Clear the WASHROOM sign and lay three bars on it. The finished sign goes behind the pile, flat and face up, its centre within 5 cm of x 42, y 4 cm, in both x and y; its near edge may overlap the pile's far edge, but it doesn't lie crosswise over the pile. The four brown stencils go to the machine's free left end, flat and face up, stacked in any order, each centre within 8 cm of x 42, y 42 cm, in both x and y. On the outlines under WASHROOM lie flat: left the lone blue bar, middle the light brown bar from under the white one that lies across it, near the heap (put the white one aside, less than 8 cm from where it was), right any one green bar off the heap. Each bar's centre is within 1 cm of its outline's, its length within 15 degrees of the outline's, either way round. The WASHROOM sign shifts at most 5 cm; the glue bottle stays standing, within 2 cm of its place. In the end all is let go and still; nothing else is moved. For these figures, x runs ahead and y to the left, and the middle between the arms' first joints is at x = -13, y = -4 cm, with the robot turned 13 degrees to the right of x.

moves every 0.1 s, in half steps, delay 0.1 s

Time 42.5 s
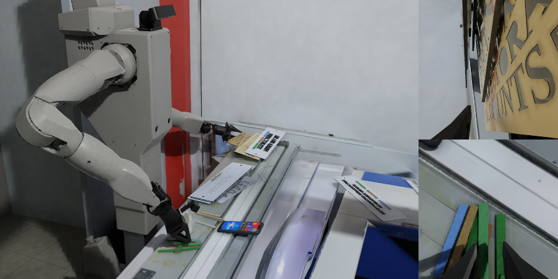C521 R487722585552585511524497403025e383606547 L546721862596525512475597498034e405668806

hold
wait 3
R499508506500498500500
R499514513497496501500
R500520511
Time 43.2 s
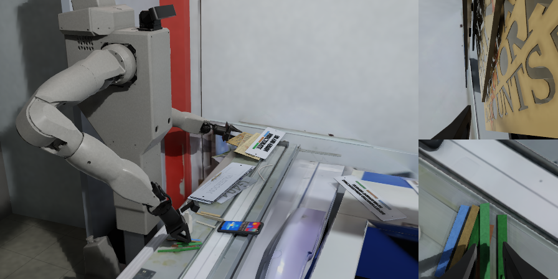C521 R487723586553584511524497403025e383606547 L546721862596525512475597498034e405668806

R500522504
R496524498
R496524498
R497514501e496514505
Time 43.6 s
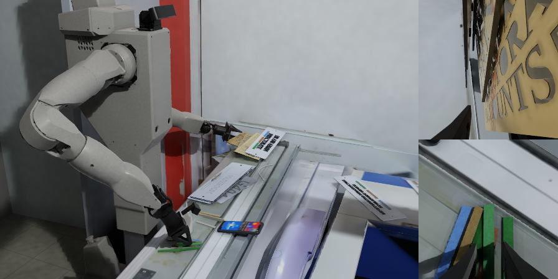C521 R488726586552585511525497403025e385608547 L546721862596525512475597498034e405668806

R499506502e492510503
R490508502501498503474
R484512502501498503474
R487510501501500503487
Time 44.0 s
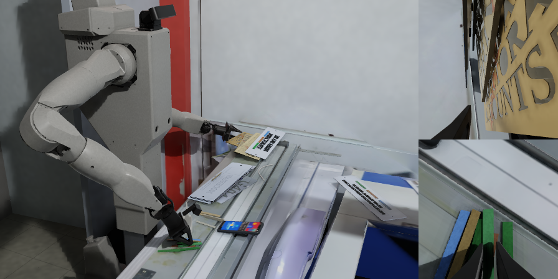C521 R489726587553584512526497403006e385610548 L546721862596525512475597498034e405668806

R491508496
R491506496
R492506494
R493506497
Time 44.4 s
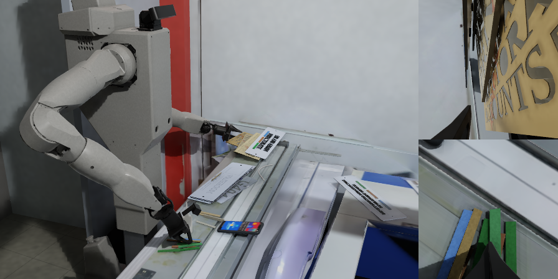C521 R489726587554584512526497403000e384610548 L546721862596525512475597498034e405668806

R494506499
R495498498
R493490497
R494474499
R498458499
R508450501
R514452504
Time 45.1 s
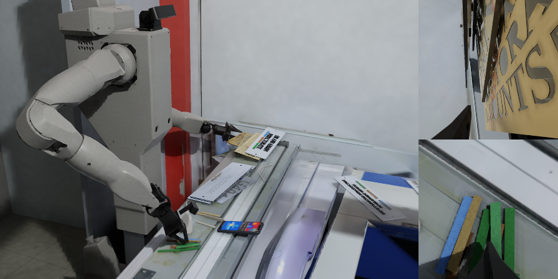C521 R485724586550586511526497403000e382607547 L546721862596525512475597498034e405668806

R516466503
R512480503
R509488504
R511488505
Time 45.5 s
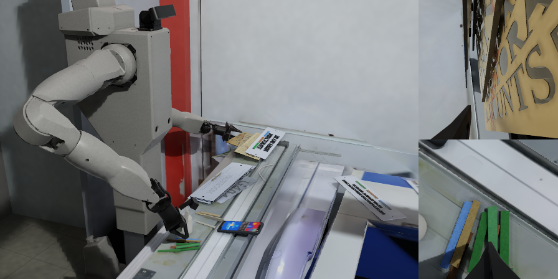C521 R486720586551585510525497403000e381605547 L546721862596525512475597498034e405668806

R510488507
R510490507
R509490504
R508494501
R504496500
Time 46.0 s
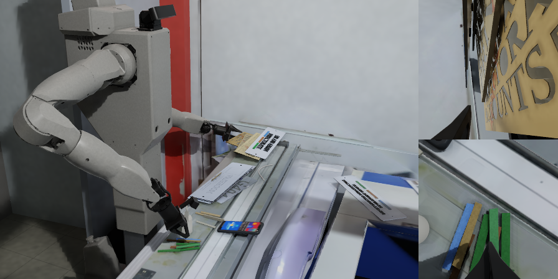C521 R487719586551585511525497403000e381605547 L546721862596525512475597498034e405668806

hold
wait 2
R491500496500504500528
R482500490502508501528
R467504481504512502521
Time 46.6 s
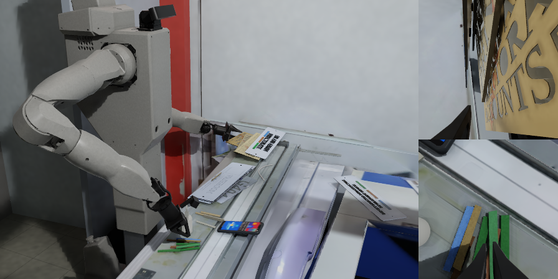C521 R487718586552584511524498403015e380604547 L546721862596525512475597498034e405668806

R458506475506516501500
R451510472507518503500
R453510477505516504500
R462508481504514502500
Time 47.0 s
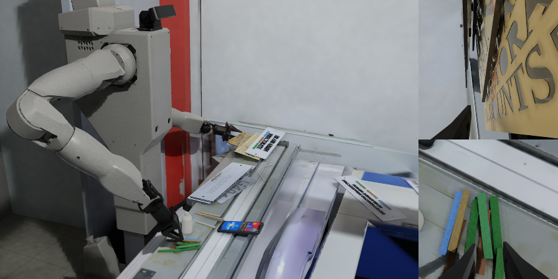C521 R480719581553584509513502401026e376600548 L546721862596525512475597498034e405668806

R478504490502508501500
R480508491503506503500
R482508492504506502500
R480508491502506501500
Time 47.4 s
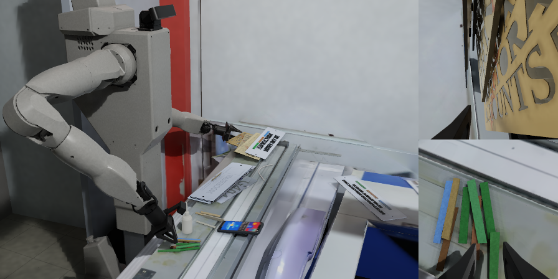C521 R477719579554584508507505400026e374598548 L546721862596525512475597498034e405668806

R477510492501506503500
R483510495
R487510494502504501500
R485512494502506501500
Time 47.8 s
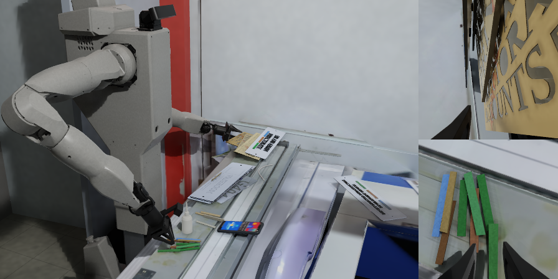C521 R474720579554584508504506400026e373597548 L546721862596525512475597498034e405668806

R486512492
R489510495
R495506496
R495504496
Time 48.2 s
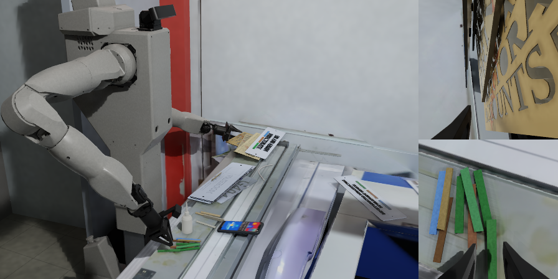C521 R473721578554584507502507400026e373597548 L546721862596525512475597498034e405668806

R495504498
R496504498
R496504498
hold
hold
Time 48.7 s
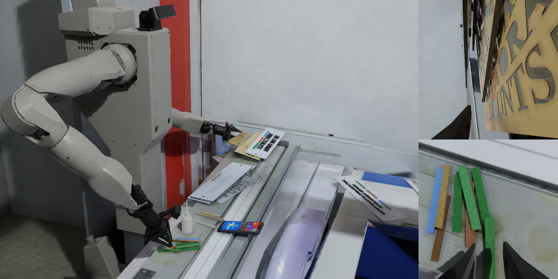C521 R472722578554584507501507400026e373597548 L546721862596525512475597498034e405668806

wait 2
R493512501498498499500
R484524502494498499500
R484530502
R494526508
R504522506
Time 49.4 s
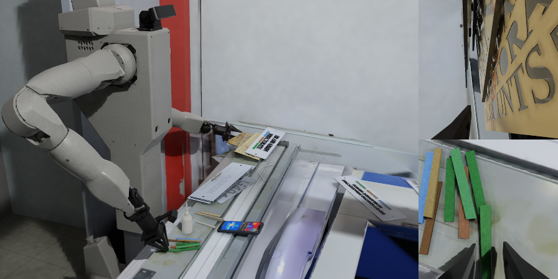C521 R469726577553585504501504400026e373598548 L546721862596525512475597498034e405668806

R505520502
R505512502502498501474
R503506503502498501474
R504506495497502501487
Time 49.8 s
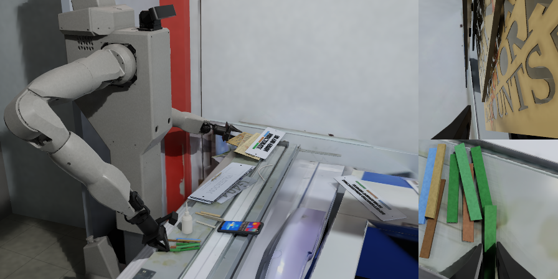C521 R470728579554584507503507400012e374600548 L546721862596525512475597498034e405668806

R500506491495502502491
R501504492496502500491
R501504492496502500491
R502504490
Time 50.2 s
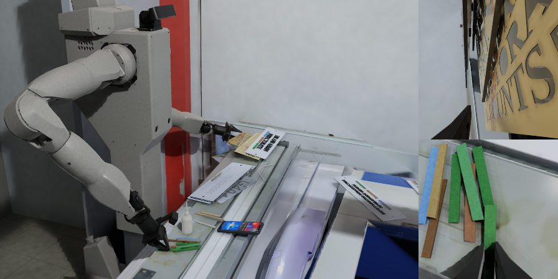C521 R470728579554584507503506400010e375600548 L546721862596525512475597498034e405668806

R504504491
R503496493
R502488490
R501470492
